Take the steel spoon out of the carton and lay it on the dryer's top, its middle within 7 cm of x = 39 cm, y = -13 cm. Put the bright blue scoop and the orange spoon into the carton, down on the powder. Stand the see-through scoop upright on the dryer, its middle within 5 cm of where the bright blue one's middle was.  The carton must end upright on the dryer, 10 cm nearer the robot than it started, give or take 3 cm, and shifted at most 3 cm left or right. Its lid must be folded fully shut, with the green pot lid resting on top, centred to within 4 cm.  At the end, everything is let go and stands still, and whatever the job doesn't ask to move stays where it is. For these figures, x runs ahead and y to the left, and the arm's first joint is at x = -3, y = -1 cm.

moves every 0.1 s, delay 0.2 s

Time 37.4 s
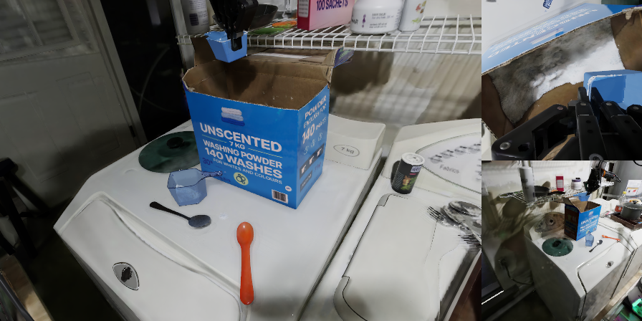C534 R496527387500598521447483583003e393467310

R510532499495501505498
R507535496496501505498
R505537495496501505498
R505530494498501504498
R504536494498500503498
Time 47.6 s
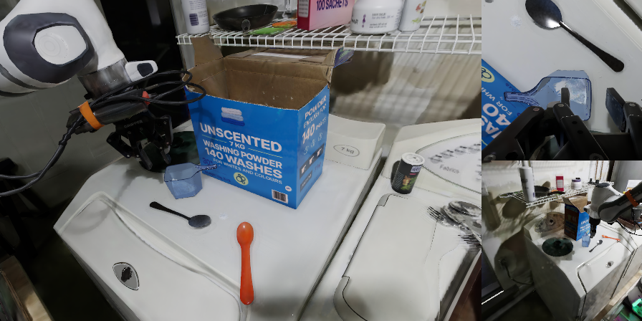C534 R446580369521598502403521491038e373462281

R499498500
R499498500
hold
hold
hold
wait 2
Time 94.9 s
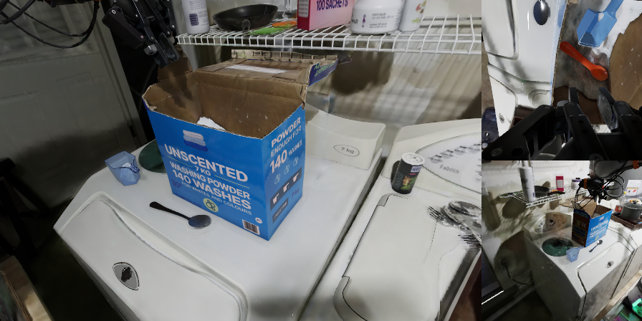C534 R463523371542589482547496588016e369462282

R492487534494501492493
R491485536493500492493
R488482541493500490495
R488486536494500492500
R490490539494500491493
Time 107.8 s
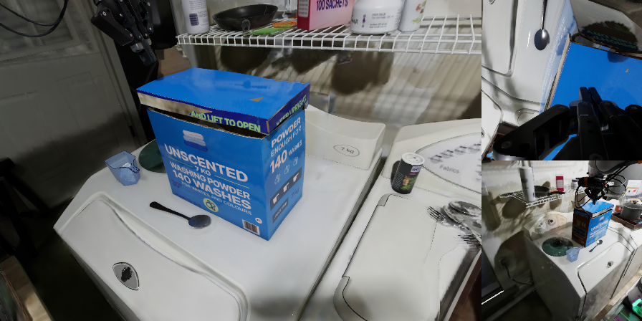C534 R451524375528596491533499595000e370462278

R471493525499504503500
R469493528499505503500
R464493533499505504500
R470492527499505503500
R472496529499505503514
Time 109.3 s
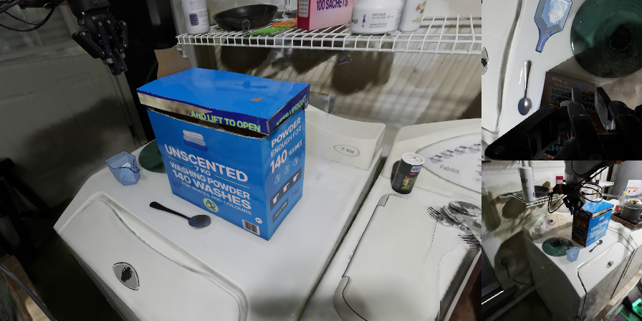C534 R427538402513599495534501594018e374461293

R503523525501504502500
R505527524501504502512
R507529524501504502513
R508533526501504502510
R506526521500503502500
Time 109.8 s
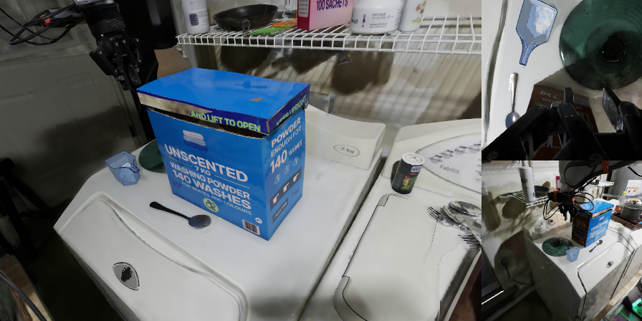C534 R428549409509599496535500594040e377462302

R507529522500502502513
R508530524501502502513
R510534527501501503510
R508526522
R509528523501500502512
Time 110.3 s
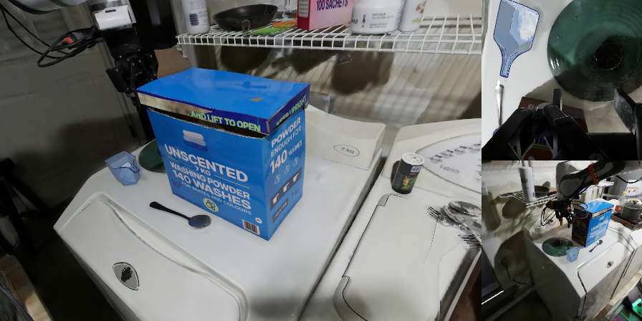C534 R431562415507600497538500593054e380464310

R510530526501500502512
R510531528501500503509
R509526525
R508524525500500502513
R507520524500500502513
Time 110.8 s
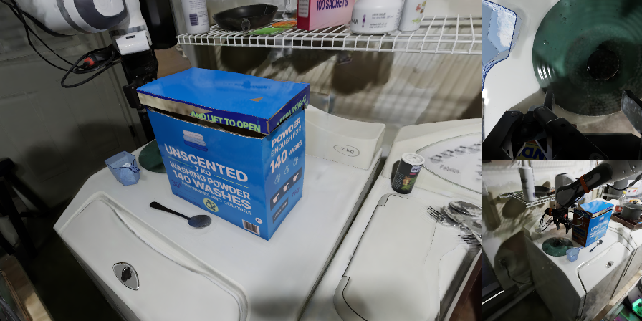C534 R434575420503600498538500592066e383467318

R506517523501500502510
R505514521
R504511519
R503508517
R502507517500500502500
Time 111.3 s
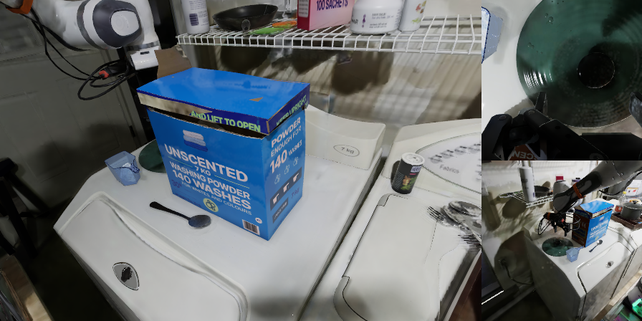C534 R437583423502600499539500592079e385470325

R502506516
R502506516
R502506516
R500504515
R499502514
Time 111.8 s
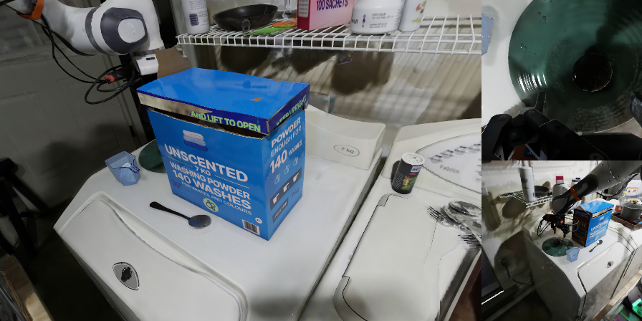C534 R438586425501600499539501592079e386472328

R499500513
R498498512
R498498510
R497499507
R498500502
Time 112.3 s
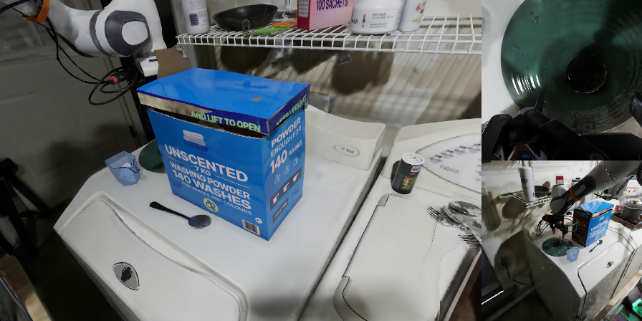C534 R438586428501600500539500592079e387473330

R498500499
R499499497
R499498496
R499498497
R499499498
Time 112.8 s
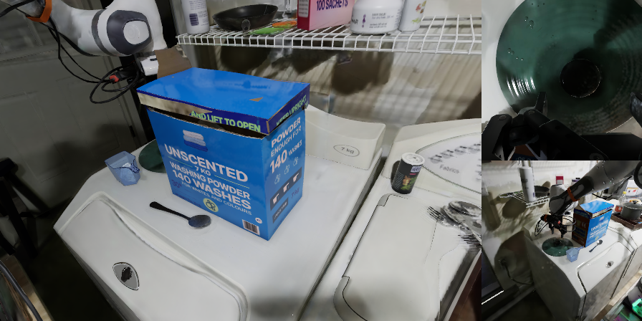C534 R438587429500600499539501592079e387473331

R499499498
hold
hold
hold
hold
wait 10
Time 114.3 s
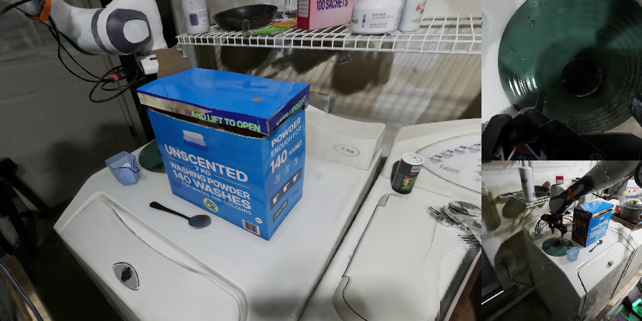C534 R438586429500600499539501592079e387473331

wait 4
R500515502
R499530502
R499535503
R500542506
R502545508
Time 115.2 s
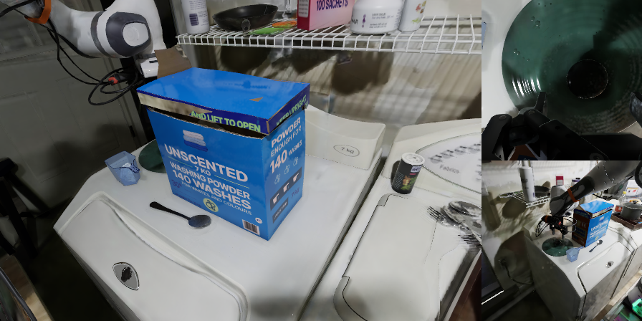C534 R437590427500600498539502592079e388474331

R503539509
R503532509
R503522509
R503515509
R503510509
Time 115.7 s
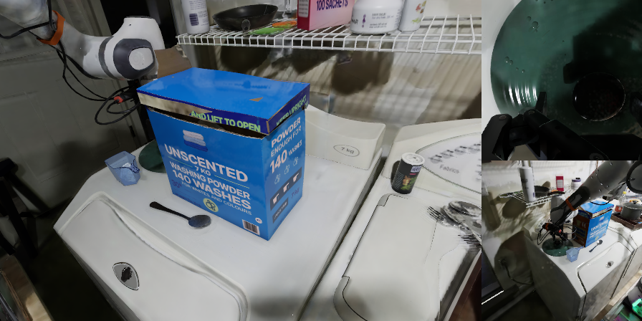C534 R436602427500600497539503592079e389477335

R503508509
R503507508502500500460
R503507508502500500460
R503507508502500500460
R503508506501500500460
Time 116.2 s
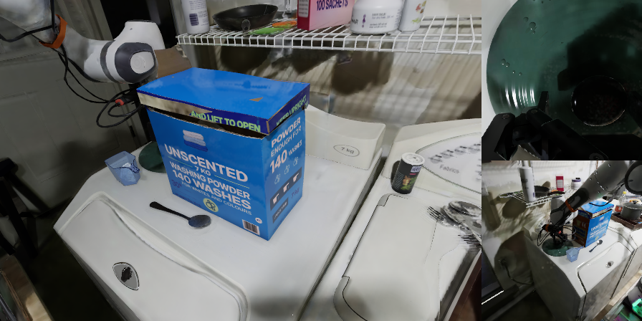C534 R436603427500600498539502592066e389477336

R502508506501500500460
R502508506501500500460
R502508505501500500460
R502508505501500500460
R502508505
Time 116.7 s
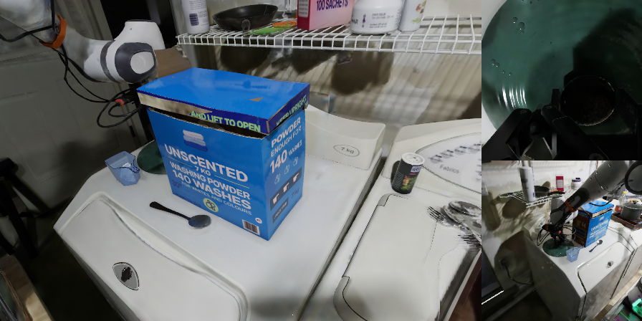C534 R436602427500600498539502592055e389477336

R502508505
R502508505
R502508505
R502497505
R502485505
R502474505
R502463505
R502463505
R502465505
R502471504
R502476503
R502479503
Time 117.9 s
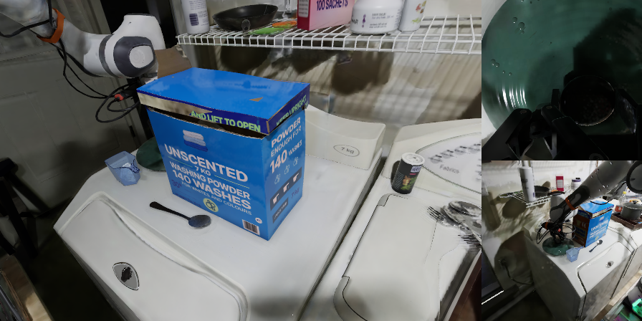C534 R437599428500600499539501592055e389476335

R502479503
R502480503
R501485502
R501492500
hold
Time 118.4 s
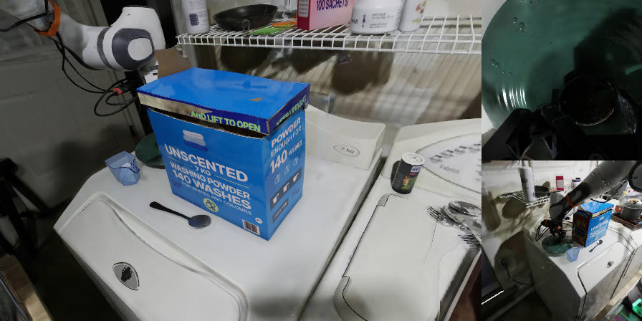C534 R437594429500600499539501592055e388475334

R500504499
R501505499
R501505499
R501505499
R501504500
R501503500
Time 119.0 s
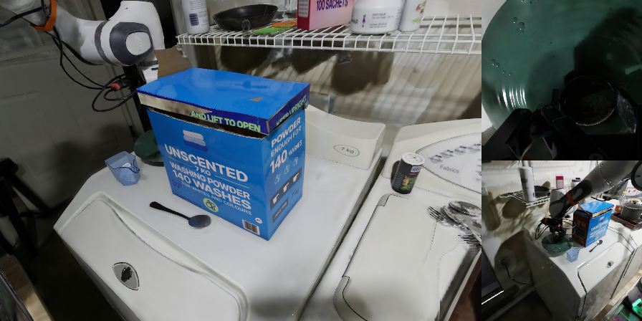C534 R437592429499600499539501592055e388475333

R501502501
R502501501
R502500502
R502500502
R501500502
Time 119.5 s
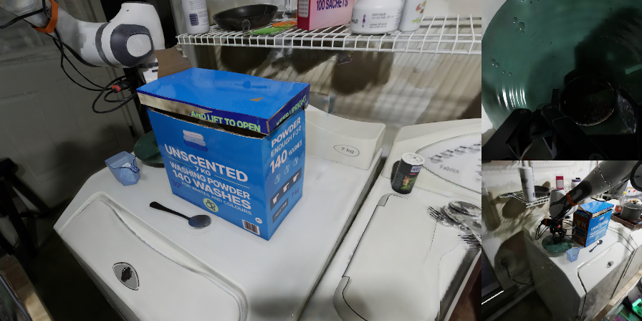C534 R437593428499600499539501592055e388475332

R496476506
R490453509
R485430512
R479414510
R481431505
R482432501
R484433498
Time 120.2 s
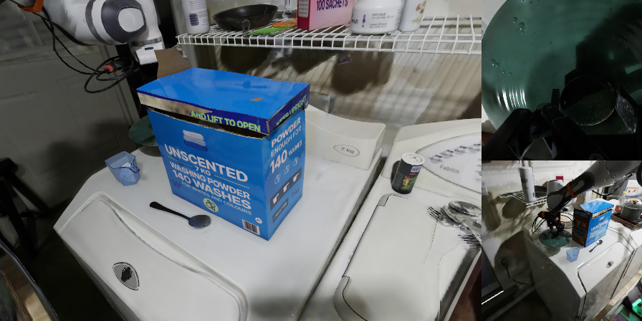C534 R434574433501600501537499593055e386472329

R485427497
R486418497
R486413496
R487412494
R488413493
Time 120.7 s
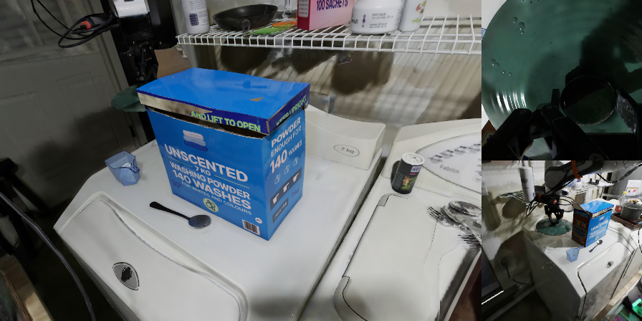C534 R430549433500600500538500593055e383468322

R489415493
R498420486
R506424480
R517445474
R527464470
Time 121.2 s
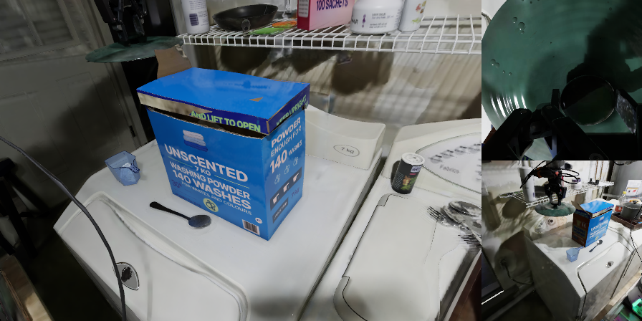C534 R429518428500600500538500592055e382466318

R532480468
R526491475
R525495474
R524498472
R526499468499497501490
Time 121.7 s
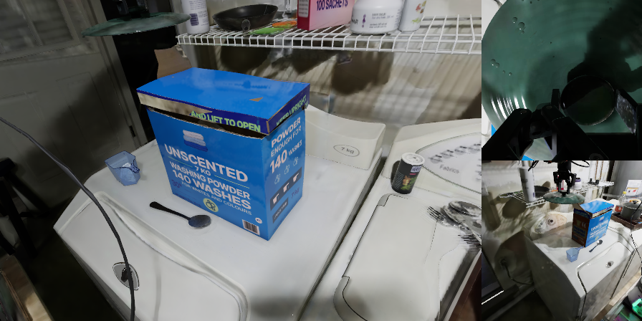C534 R440509417501600500541500591055e383465314

R521499471499497501490
R522499469
R522499468
R525499465
R520499471
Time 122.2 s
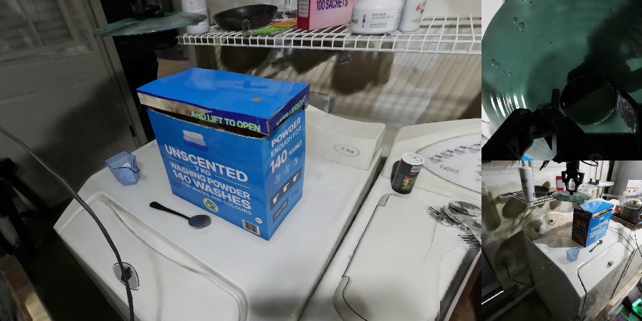C534 R451509407501600499541501591055e384465311

R522499470
R523500470
R526500468
R522500474
R523500473
